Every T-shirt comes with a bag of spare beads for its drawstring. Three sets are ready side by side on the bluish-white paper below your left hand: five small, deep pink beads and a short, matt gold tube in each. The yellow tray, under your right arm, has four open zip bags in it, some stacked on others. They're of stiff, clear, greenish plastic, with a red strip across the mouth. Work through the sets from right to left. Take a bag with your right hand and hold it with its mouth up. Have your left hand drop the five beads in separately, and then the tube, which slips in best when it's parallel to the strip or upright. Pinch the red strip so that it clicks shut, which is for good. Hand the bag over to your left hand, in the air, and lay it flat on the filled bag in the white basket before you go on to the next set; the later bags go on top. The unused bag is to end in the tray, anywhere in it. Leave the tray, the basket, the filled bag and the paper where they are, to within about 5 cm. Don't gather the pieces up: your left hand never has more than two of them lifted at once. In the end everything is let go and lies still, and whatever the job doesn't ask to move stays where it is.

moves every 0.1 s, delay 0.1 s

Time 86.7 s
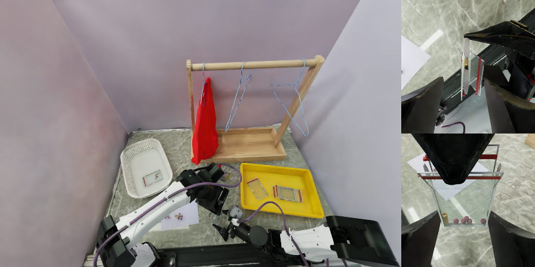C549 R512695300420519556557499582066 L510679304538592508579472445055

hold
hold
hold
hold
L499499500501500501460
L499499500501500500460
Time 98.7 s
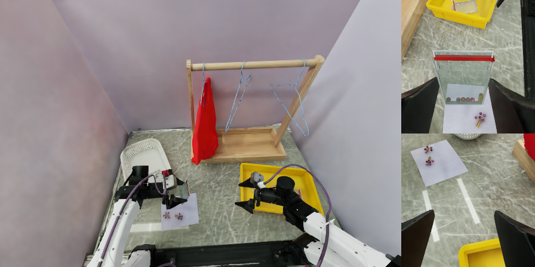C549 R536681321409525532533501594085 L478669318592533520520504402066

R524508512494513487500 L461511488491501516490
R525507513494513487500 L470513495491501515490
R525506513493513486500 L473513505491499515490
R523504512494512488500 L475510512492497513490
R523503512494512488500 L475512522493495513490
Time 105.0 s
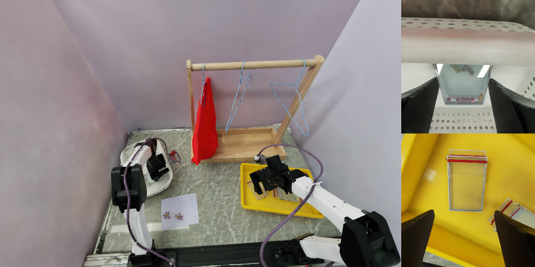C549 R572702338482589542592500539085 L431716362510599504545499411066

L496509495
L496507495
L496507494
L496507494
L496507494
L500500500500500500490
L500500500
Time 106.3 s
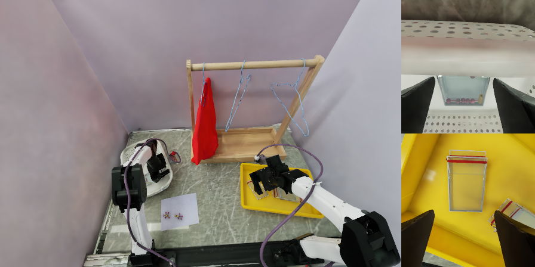C549 R572702338482589542592500539085 L431717362510599505545500411079

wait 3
R501510498494501498500 L499485500500500499500
R502520496488501496500 L499470500501500498500
R503522495487501495500 L499466500
R504526490483502494500 L497458500503500494500
R505524487483502493500 L496455497504501491500
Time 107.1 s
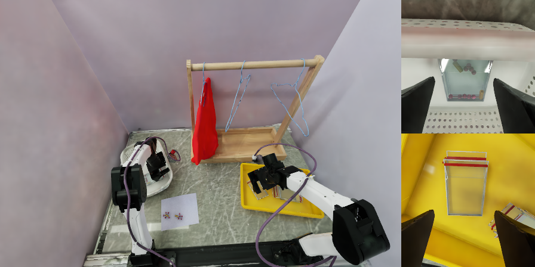C549 R572707339485592535592500539085 L431714363512599505545499411080

R504522488484502494500 L495452496505501490500
R504517487487502495500 L497456498506501492500
R504515486488502495500 L500460498506502493500
R503513488489502496500 L502465497505502493500
R503514490489502496500 L501468497504502493500
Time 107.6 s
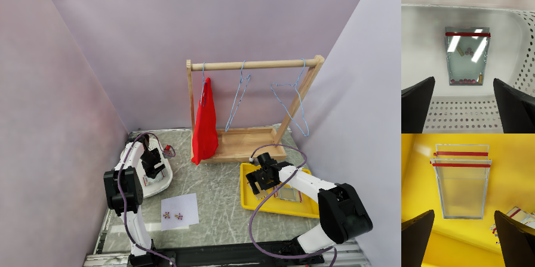C549 R573714338491597522593500538085 L429705362521597508545498411080

R502513489489502496500 L499468498505501494500
R503511488490502496500 L498468499505501495500
R502509489491502497500 L500469499505501495500
R502510488491501497500 L500469499506501495500
R502510488491501497500 L500469499506501495500
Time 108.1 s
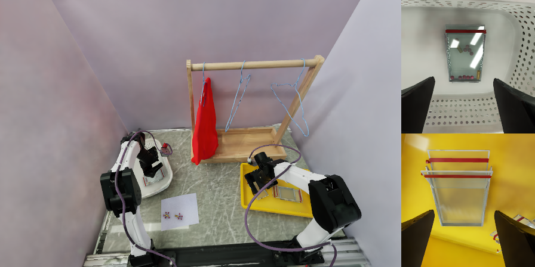C549 R573718339494599515593500536085 L429701362527596509545496411080

R502508487492501497500 L500472498505501496500
R502505487493501497500 L500474499505501498500
R502502488494501498500 L501477499504501499500
R502501489495501498500 L500479499504501499500
R502502488495501498500 L500479500504501499500
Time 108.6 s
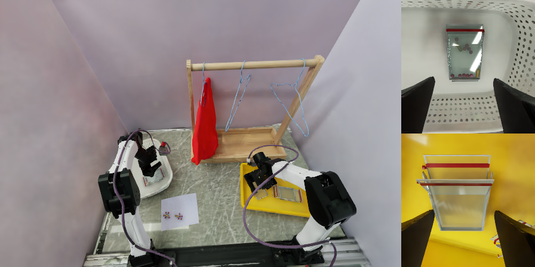C549 R573720339494599513593501536085 L429698362530595510544496411080

R502502488495501498500 L500479500504501499500
R501502489495500498500 L500481501504501500500
R501502491496500498500 L500487499
R500501494 L500496499
R499500497 L500503499
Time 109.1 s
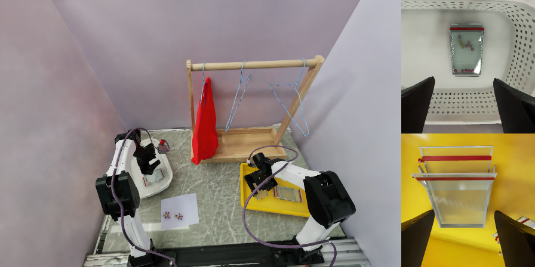C549 R574720337496600509594500535085 L429692362530594514543500410080

L500505500
L499505500
L499505500
L499505500
L500504500
L500504500
L500504500
L500504500
L500504500
L500504500
L500504500
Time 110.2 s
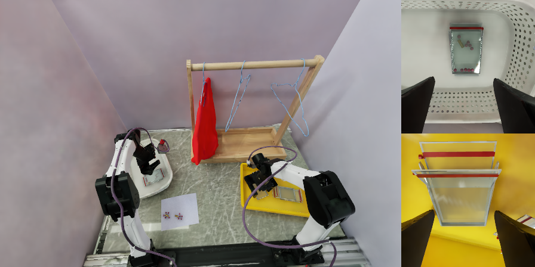C549 R574720336497600508594500535085 L429692362530594514543499410080

L500503500
hold
hold
hold
R500500500500500500468 L500501500500499500460
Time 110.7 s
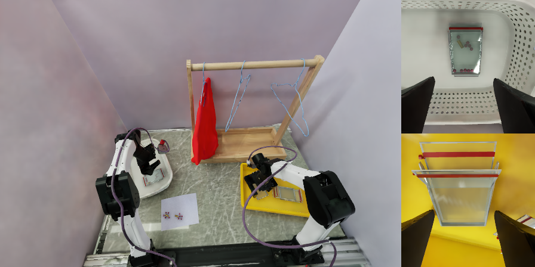C549 R574720336497600508594500535085 L429693362531594513543499410080

R500500500500500500468 L500501499500499500460
R500500500500500500478 L500501499500499500460
R500500500500500500489 L500500499500500500470
R500500499500500500488 L500499501500500500475
R500500499500500500488 L500498501501500500488
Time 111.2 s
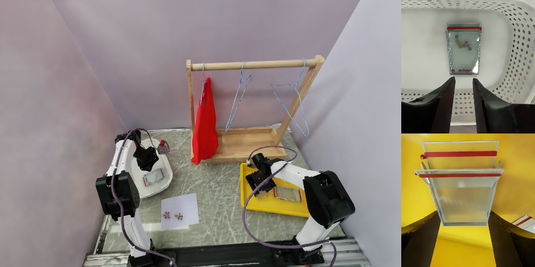C549 R574720336497600508594500535066 L429693361531594512543498410018

R500500500 L500498501
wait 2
R499486497502499501490
R497471495504498502490
R495458494506497502490
R489449492511495505490
R483447490515493506490
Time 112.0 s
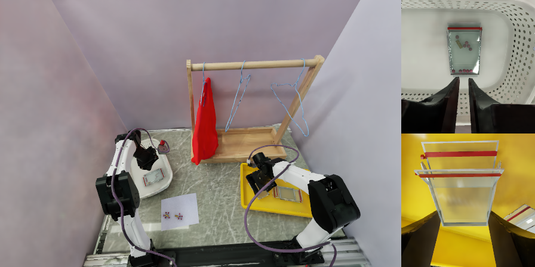C549 R573714335496599511593500537066 L429693361531594513543498410012

R484458489513494506490
R483463485513493507490
R484468482512494507490
R486475481510494506490
R484478481511494507490 L507499487500495501500
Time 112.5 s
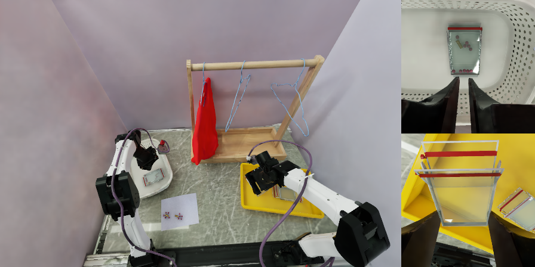C549 R566697332486594530589498546066 L429693361531594513543498410012

R482483482511495508490 L513498474499489501500
R481488482511495508490 L518496465499486502500
R476491484513494509490 L521490466501483503500
R473493487515494510490 L522490469503483504500
R473497488515495510490 L520494469501482504500
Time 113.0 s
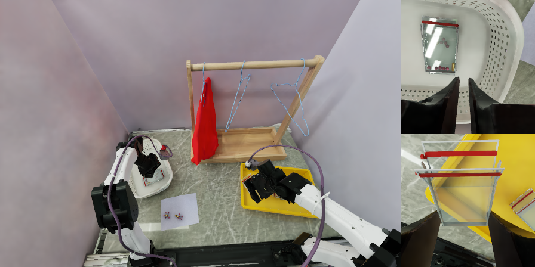C549 R558690324475588540584499555066 L434693349529595514554496416012

R471499489516496511490 L518497468500481504500
R470500491517497512490 L518497468500480504500
R470500492517497513490 L517499468500480504500
R468499493517498514490 L517498467500479504500
R467498493517498515490 L518499467500479504500
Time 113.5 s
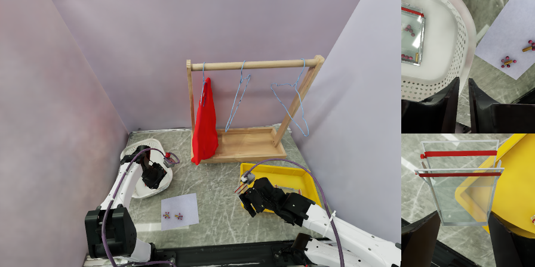C549 R548692315461579548577499564066 L443692334524595518569497428012

R467497494517498515490 L517500468499480504500
R466496493517498516490 L519503468498479504500
R464495493518498518490 L520506469498477504500
R467493495517499517490 L518508474498479504500
R466492494517499519490 L520514478499478504500
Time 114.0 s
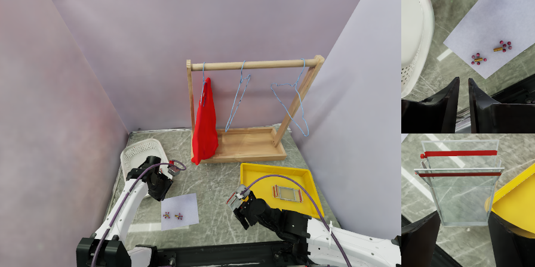C549 R537695306447566554569497572066 L452692320517596520582497443012

R464489493517499521490 L522520484499476504500
R467489494515499520490 L520521489500478504500
R467490493514499520490 L520527495500477503500
R467488495514500521490 L518530502502477503500
R468488493513499521490 L517533505502478503500
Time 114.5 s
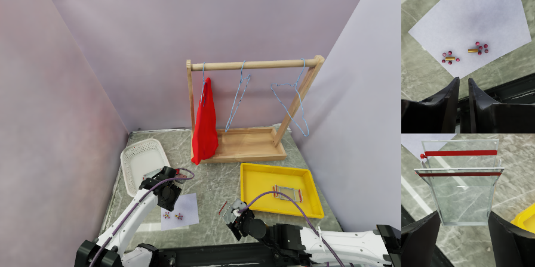C549 R526698300434549557563495577066 L462699312512598519592496460012

R476486497510500518490 L512525507502483503500
R479481500509501518490 L509523509502485503500
R481479501509501517490 L506520510503487502500
R483485498509500515490 L504522508502488503500
R488489497508499512490 L503521506502491503500
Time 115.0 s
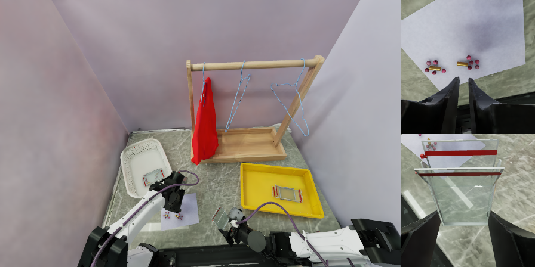C549 R518698295426535558561497579066 L466708312508598519597497477012

R490488499507500512490 L503517506502492503500
R492485500506500511490 L503515507502493503500
R492486500505500510490 L502514506502494503500
R494489500505500509490 L501514505501495503500
R495491499505500508490 L501514504501495504500
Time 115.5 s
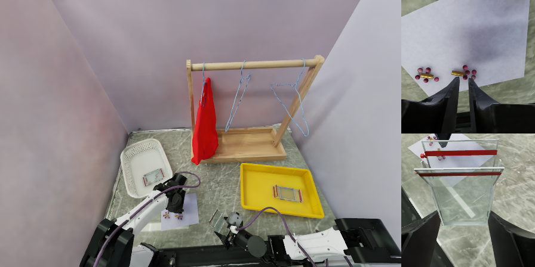C549 R514697293423527557559498581066 L468713312506598519599497485012

R497493500505500507490 L500512504501496504500
R499491501504501507490 L500510504502497504500
R501490503503501507490 L498507503502497503500
R502490503503501505490 L498506503502498504500
R503492503502501504490 L497505503501498504500
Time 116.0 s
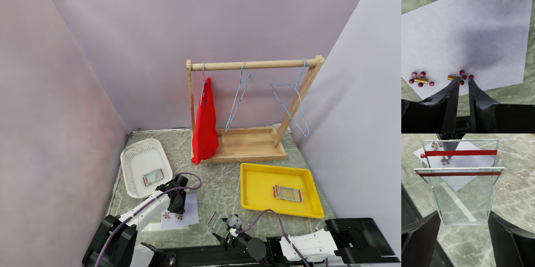C549 R512697292421523557558498581066 L469716312506598519599497488012

R503494503502501504490 L497504503501499504500
R503494502502501504490 L497504502501499503500
R501494502501501503490 L498502502
R499494501
R499496500
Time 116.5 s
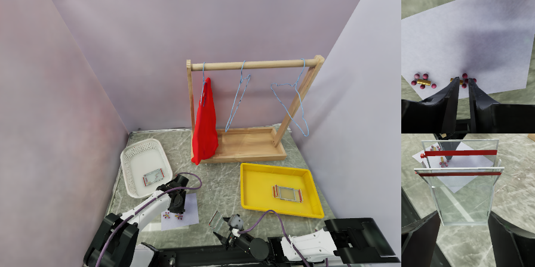C549 R513696293421520558559498581066 L468717313503598521599500490012

R499497500
R499497500
hold
hold
hold
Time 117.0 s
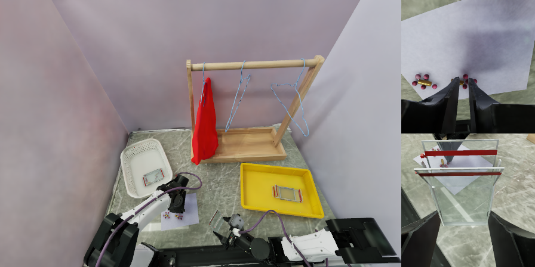C549 R513695293421519558559499580066 L468717313502598521599500490012

hold
hold
hold
L502502500
L503503500
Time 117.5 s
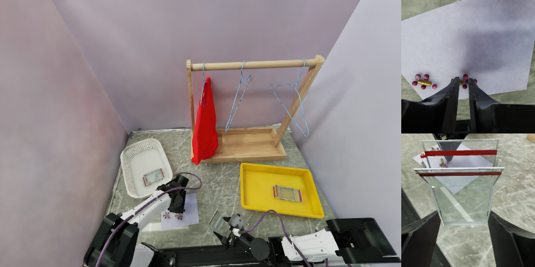C549 R513695293421520558559498580066 L468717313502598521599500490012

R498499500 L503505501
R498498500 L502506501
R498498500 L501507502
L501508502
L502505502
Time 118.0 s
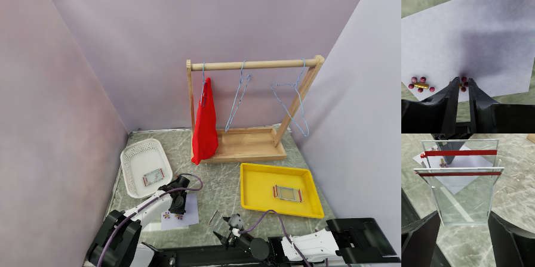C549 R513695293421520558559498580066 L468719313502598520599501489012

L502502503
L502500503
L502499503
L502499502
L501499502
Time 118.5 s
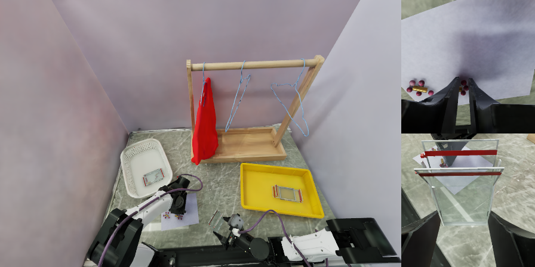C549 R513695293421520558559498581066 L468720313502598520599500489012

L501499502
hold
L501500501500500500488
L501500501500500500488
L501500501500500500495
L501499501500500500495
L501499501500500500495
L502478497502503500495
L502457494504505499495
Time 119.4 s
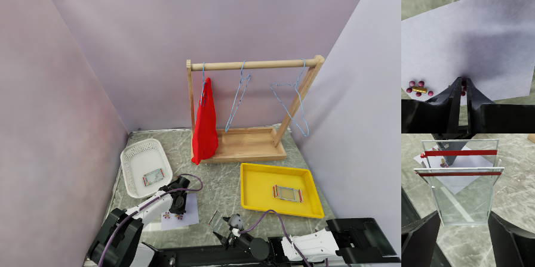C549 R513695293421520558559498581066 L468720313502598520599500489006

L505438490506508499495
L507427487509510498495
L506429480507511500495
L502435474505512502495
L500438473504511503495
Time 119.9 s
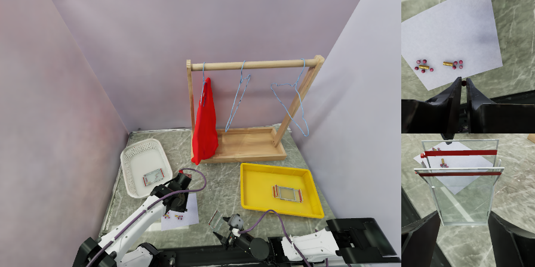C549 R513695293421520558559498581066 L474698312511594532598496478006

L501438474505511503495
L508440474506511502495
L514442474507512501495
L521457477507510500495
L525470481507508500495
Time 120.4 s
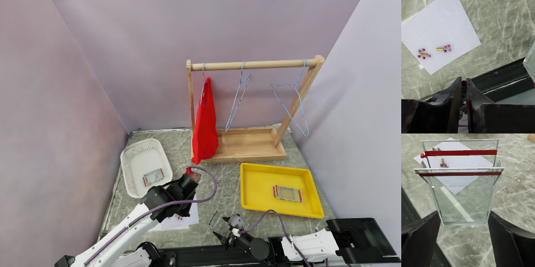C549 R513695293421520558559498581066 L483674304520590538592497460006

L525483486506505501495
L530491491506504500495
L534494495507503499495
L535495498508502497495
L528493503508501496495
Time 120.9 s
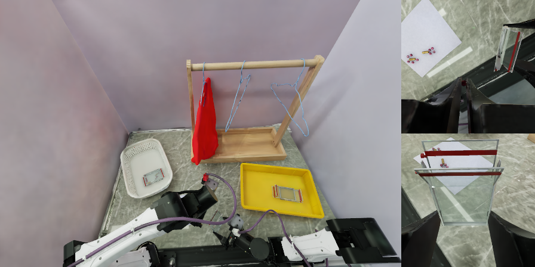C549 R513695293421520558559498581066 L495670296524589539585500448006

L526493505508500494495
L524492506507500494495
L525493505507501494495
L524494504506501495495
L521493505506501495495
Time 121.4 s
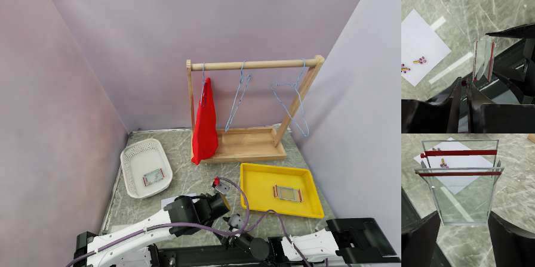C549 R513695293421520558559498581066 L504671295527587542583501444006

L515491506505500495495
L513491506505499495495
L512492506505499495495
L513494505505500496495
L514495505505500496495
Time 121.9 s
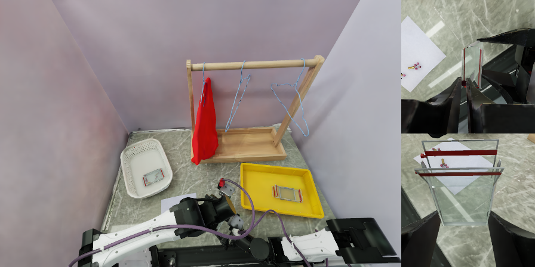C549 R513695293421519558559498581066 L508672295529585543582501443006

L513496505505500496495
L510495505504500496495
L507495506504499497495
L504495505503499498495
L503496505503499498495
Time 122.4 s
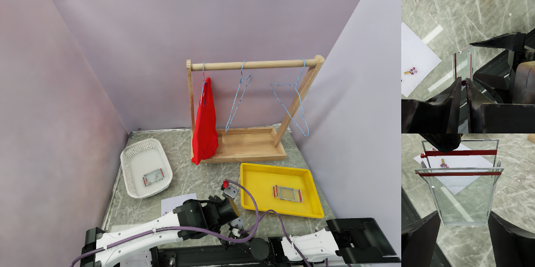C549 R513695293421519558559498581066 L512672294532584544581500442006

L503495505503499498495
L503495505503499498495
L502495504503499498495
L501496503
L501497502
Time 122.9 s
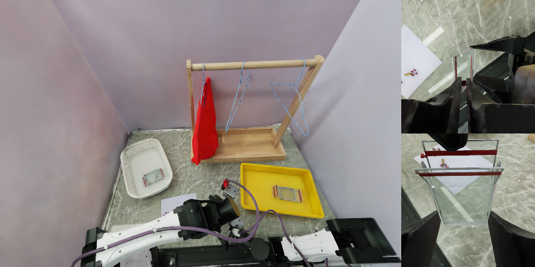C549 R513695293421519558559498581066 L512672295532583546582500442006

L500497501
L500498500
hold
hold
hold
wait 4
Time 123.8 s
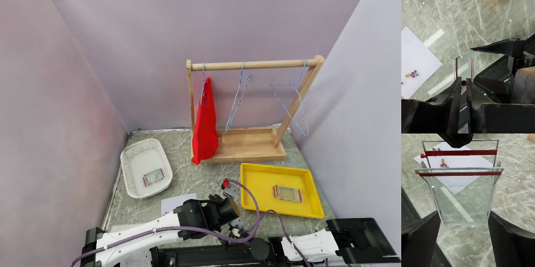C549 R513695293421519558559498581066 L512671296532582547582500443006

hold
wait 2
L500495500500500501514
L500489500500500501514
L486489506498502502512
L470494511496503505500
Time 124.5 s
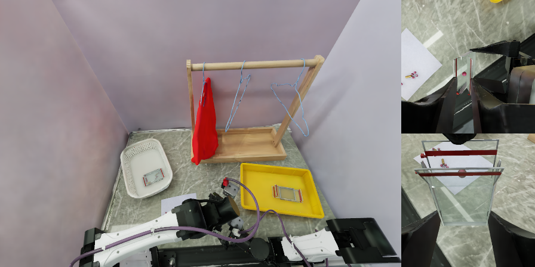C549 R513695293421519558559498581066 L513668296534581548582499443018

L457502513494505507500
L450506514493507509500
L449513510491510510500
L452518508490512512500
L455527506489513512500
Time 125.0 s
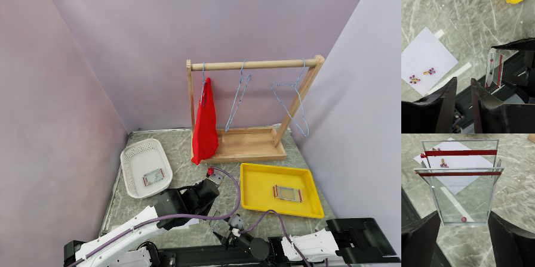C549 R513695293421519558559498581066 L499664304534582546582498443019

L458533504489514512500
L461536502488514511500
L467540500489514510500
L474544499489514508500
L479546497490514507500
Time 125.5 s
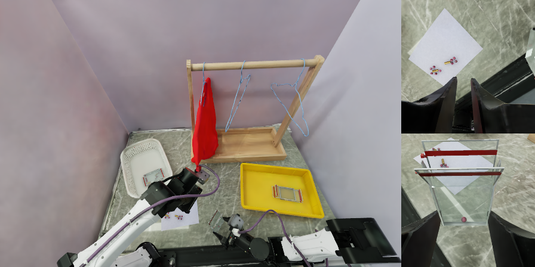C549 R513695293421519558559498581066 L483674309526590535578502437019

L486547499491513505500
L491548501493512504500
L495549502493511504500
L495552502492510504500
L495552503493509503500
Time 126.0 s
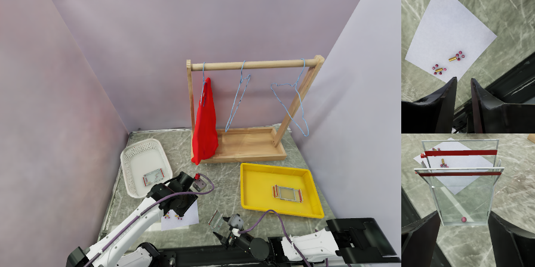C549 R513695293421519558559498581066 L477691308521595525570503429019

L495550502493508503500
L497536501495506501500
L499531501495506501500
L499528500496505500500
L496530498495505501500
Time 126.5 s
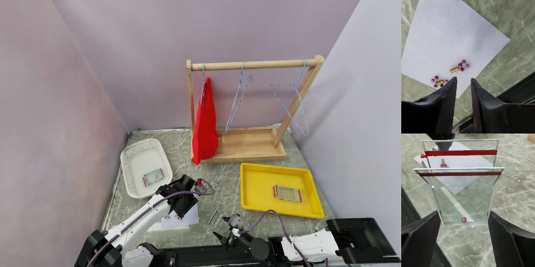C549 R513695293421519558559498581066 L475704310518596520566503425019

L495529495494504502500
L495525495494504501500
L497519495494503500500
L496518494494503501500
L496517493494503501500
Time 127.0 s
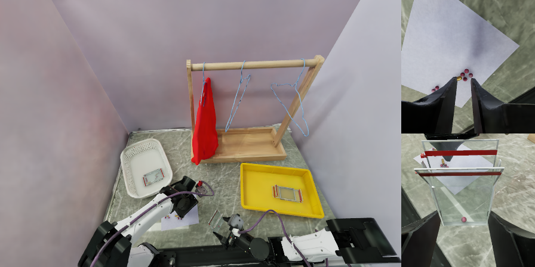C549 R513695293421519558559498581066 L475710311517597518564504423019

L495519492494503501500
L494520491493502501500
L494520491493502501500
L494516491493502501500
L495513490494502501500
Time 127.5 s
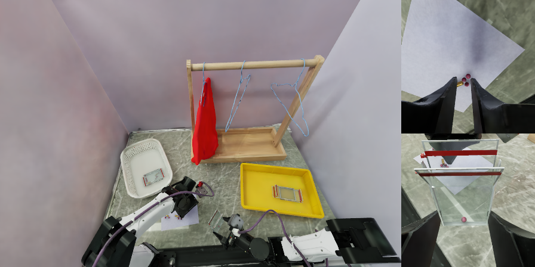C549 R513695293421519558559498581066 L475714312516597518562504422019

L495511490494502501500
L495511489494501500500
L495511489494501501500
L495511489494501501500
L496509490494501501500
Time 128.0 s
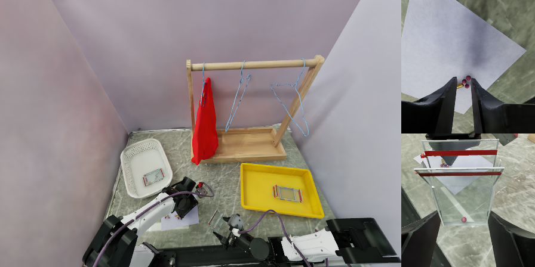C549 R513695293421519558559498581066 L474715311516597517562503422019

L497505493496501500500
L499502496
L499500497
L499500498
hold
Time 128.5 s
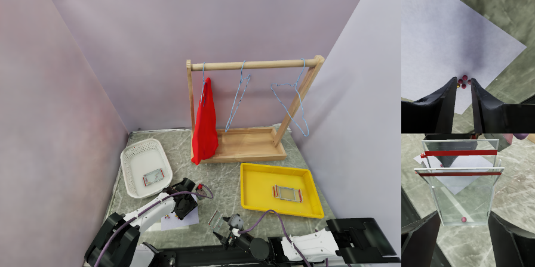C549 R513695293421519558559498581066 L474717310516598513561500421019

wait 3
L500502500
L501505500
L501505500
L502507501
L503508503
L503508504
L504506504
